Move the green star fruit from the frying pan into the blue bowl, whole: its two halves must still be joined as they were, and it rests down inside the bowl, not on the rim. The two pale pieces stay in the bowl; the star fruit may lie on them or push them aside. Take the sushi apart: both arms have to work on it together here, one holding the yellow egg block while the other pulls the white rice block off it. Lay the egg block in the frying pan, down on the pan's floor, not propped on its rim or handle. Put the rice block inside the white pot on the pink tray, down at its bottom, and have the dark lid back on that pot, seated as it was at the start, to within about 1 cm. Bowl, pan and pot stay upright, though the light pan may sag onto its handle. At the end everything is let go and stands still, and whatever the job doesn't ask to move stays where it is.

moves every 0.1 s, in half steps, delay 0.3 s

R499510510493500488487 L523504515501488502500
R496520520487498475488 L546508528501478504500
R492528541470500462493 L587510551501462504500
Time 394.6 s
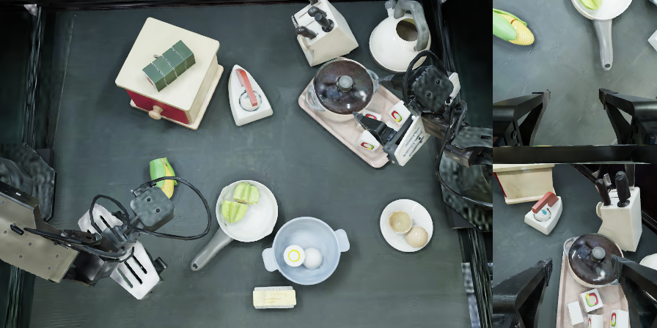C575 R549660320437551559561486578063 L460680259527596511431511572062

R487534550459502454500 L617512568501450504500
R483536556447506455500 L632512581503446505500
R480536553442508456500 L636512584502446507500
R479534550441510460500 L632510581503450505500
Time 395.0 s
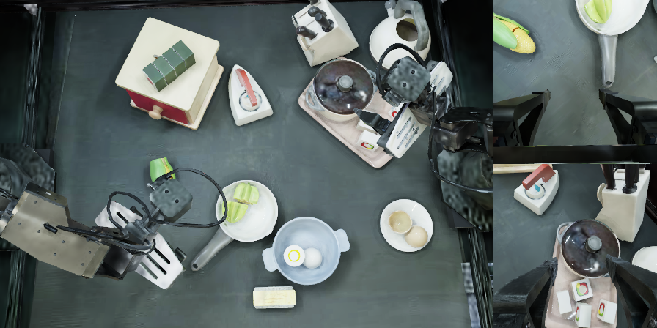C575 R550668326453573550553478582051 L470684265520597517419506559062

R478532546442510462500 L630510581503454505500
R481520536454510474500 L603504566501464502500
R483512528464510481500 L581496551500474500500
R484498518481506494500 L550488529499484496500
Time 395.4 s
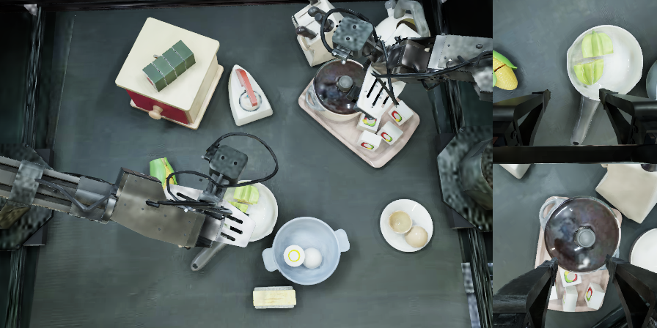C575 R549678335485597518550491586051 L494690280506597524405498531062

R486490511491504502500 L528482517500492494500
R488486505498502506500 L516480509500496494500
R488486505500502506500 L514480510500496494500
R488486505502502507500 L512480510500496494500
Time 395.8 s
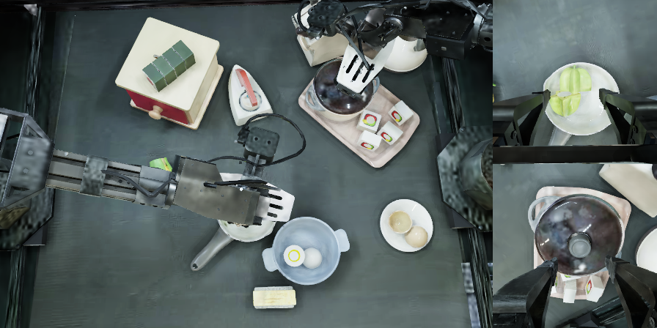C575 R548680337494600507552498585051 L500691283502597525403497523062

R488484505502502507500 L514480508500496494500
R492486506502502507500 L510482507
R494488505 L507486506
R497490503 L503490505
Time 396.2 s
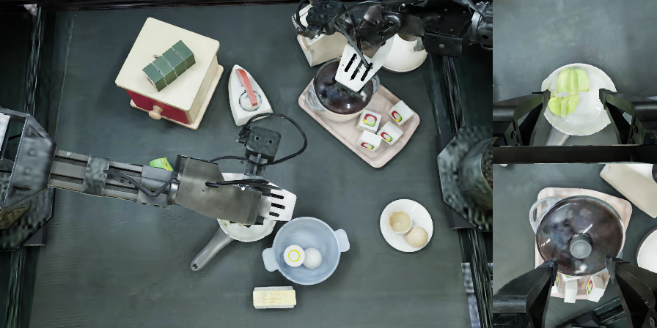C575 R547680337493600506553498585051 L501691284503597525403498522062

R498494501 L503490503
L502492501
L502492501
L502494501
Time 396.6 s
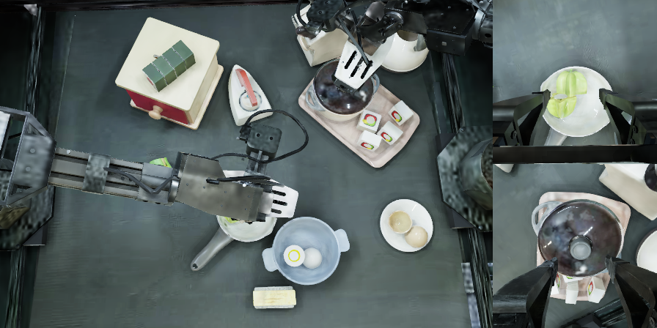C575 R547679338491599507553499585051 L502690285504597525402498521062

hold
hold
hold
hold
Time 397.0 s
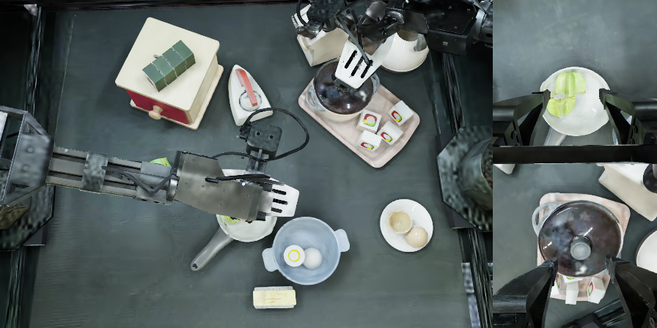C575 R547678338491599507553499585051 L502689285504597525402499521062

R500520500 L500518500
R500542500 L502534501500502500500
R503554497 L500546500
R507558496 L494556500
R508542494 L489560501
R508528494 L487558500500500506500
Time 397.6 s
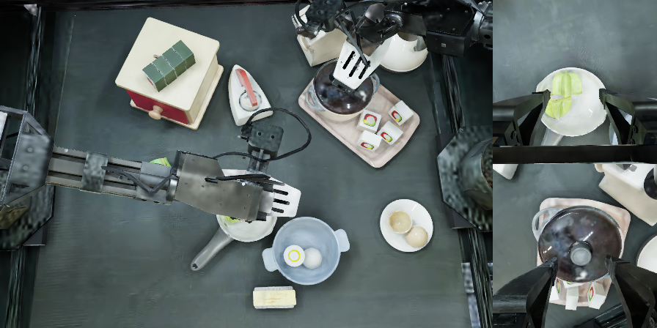C575 R546683339488599508553499585051 L504691284508597524403502522062

R511520493 L487546502500500506500
R511516493 L487536502500500506500
R511516493 L485530502500500506500
R509514492 L485530502502500507500
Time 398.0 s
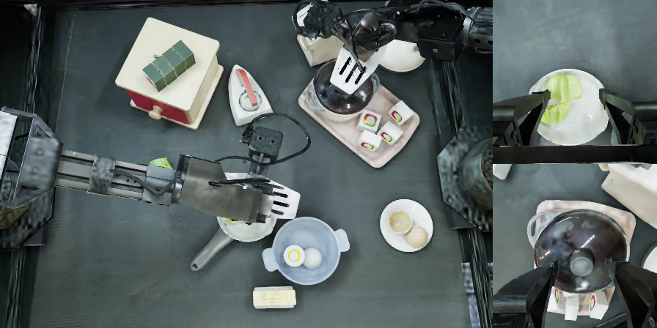C575 R546685339488599508553499585051 L504695284508597524403503522062

R506512495497500497494 L485528502502500507494
R506508495499500498494 L488524498500500506494
R502504499499500498488 L488524497498500506488
R500500500500500500488 L490522497498500506488
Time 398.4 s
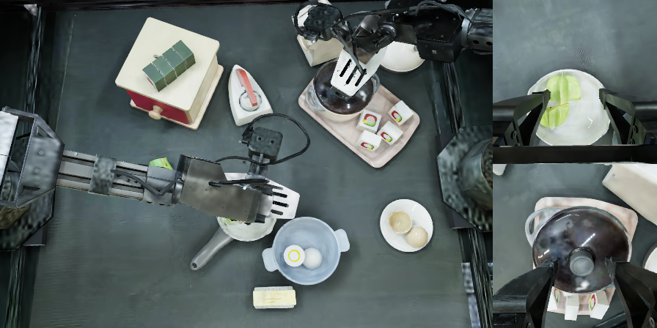C575 R546686338490599507553499584048 L504696285508596525403502523061

R500500500500500500488 L490520497498500506488
R499498502500500500488 L492520498501500504488
R500498500500500500488 L492520500501500504488
R499498502500500500488 L492520498501500504488
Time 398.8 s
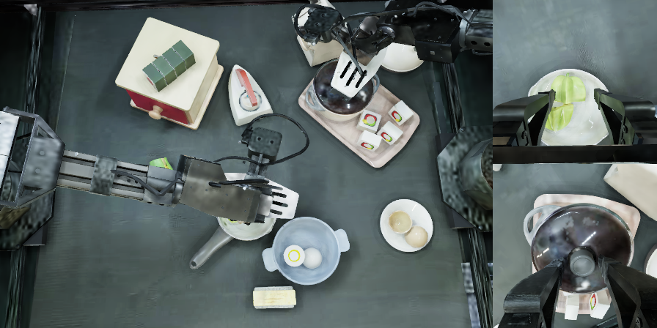C575 R547687338491599507553499585030 L503696285508597525403502522043

R499498502500500500488 L494516498499500504488
R500500500500500500494 L492518498499500504488
R498498501502500501494 L492518498499500504488
R499498502500500500494 L490520499500500506488
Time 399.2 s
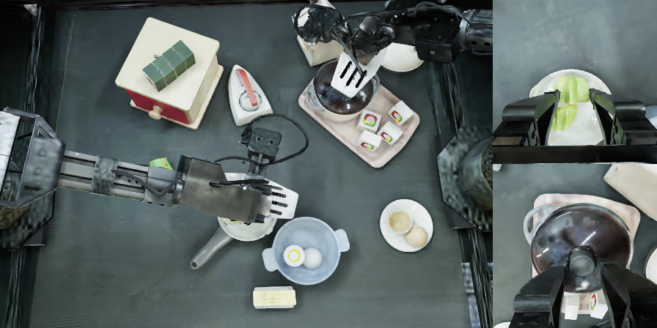C575 R547687338491599507553499585025 L503696285508597525403502522031

R498500501500500500504 L490520499500500506488
L492518500501500504488
L490520499501500504488
L492520498499500504490
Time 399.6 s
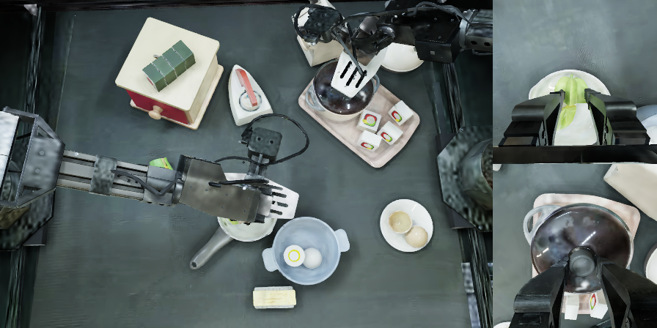C575 R547687338491599507553499585025 L503696285508597525403502522021

L490522497498500506491
L492522498498500506492
L493520496499500504493
L492520498501500504495
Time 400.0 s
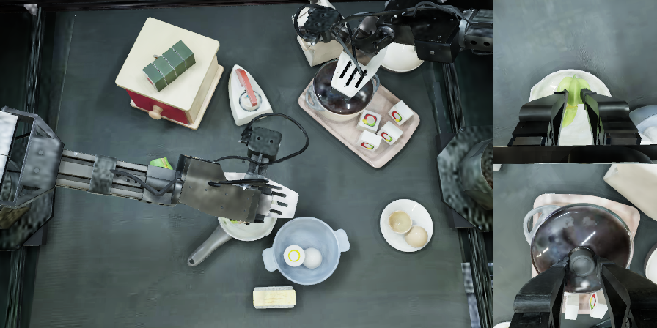C575 R547687338491599507553499585025 L503696285508597525403502522014

L492520498501500504495
L493520496499502504504
L493520496
L493522496
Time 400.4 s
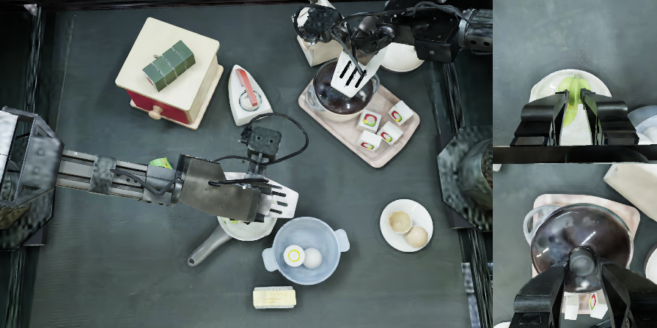C575 R547687338491599507553499585025 L503696285508597525403502522013

L493522496
L493522496
L493522496
L493522496
L493522496
L493522496
L490522497
L493522496
L493522496
L492522498
L494508498500500506514
L496496499500500506512
L497482497501500504540
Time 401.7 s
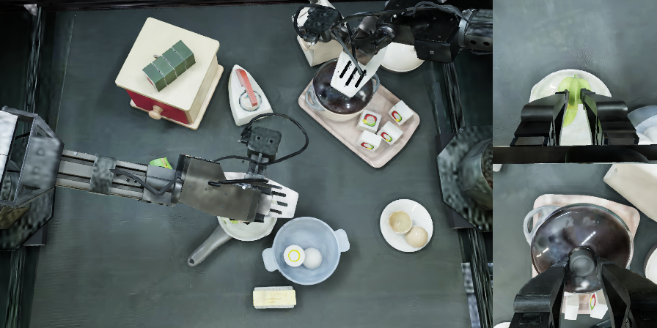C575 R547687338491599507553499585025 L503696285508597525403502522013

L499466496499502502539
L504458495498502499527
L509446492499502498508
L512452493
